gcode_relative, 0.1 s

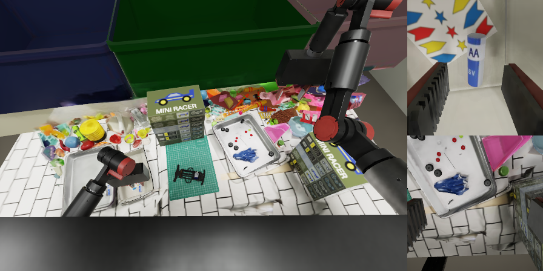R 549 -302 349, 0 0 -100, 0 -100 0, 70. L 344 287 17, 0 0 -100, 21 -98 0, 34. Base. Head 0 58. Camera 109 -1 792, 53 -1 -85, -1 -100 0

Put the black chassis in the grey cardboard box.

T2 G91 G1 X-0.2 Y-4.9 Z7.7 A0.2 B0.0 C-2.9 S33.5
